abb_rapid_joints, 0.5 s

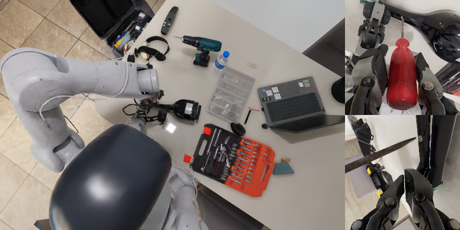R joints -61 -97 10 -87 50 20 -73, 344 190 49, 80 24 -55, -52 -15 -84, 0. L joints 110 82 -113 -118 -140 34 -7, 346 138 195, 7 -2 -100, 66 -75 6, 33. Camera 199 -61 1086, 14 10 -99, 56 -83 0
T_ROB_R: MoveAbsJ [-61.2,-97.4,10.2,-86.6,49.7,19.6,-72.6], vmax, fine, tool0;
T_ROB_R: g_MoveTo 0.0;
T_ROB_L: MoveAbsJ [110.3,82.3,-113.1,-117.5,-139.5,34.4,-7.5], vmax, fine, tool0;
T_ROB_L: g_MoveTo 32.6;

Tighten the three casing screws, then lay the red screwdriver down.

T_ROB_R: MoveAbsJ [-61.6,-97.2,10.2,-86.5,50.2,20.2,-72.7], vmax, fine, tool0;
T_ROB_L: MoveAbsJ [110.9,82.4,-112.8,-117.8,-139.5,33.7,-7.1], vmax, fine, tool0;
T_ROB_L: g_MoveTo 0.0;
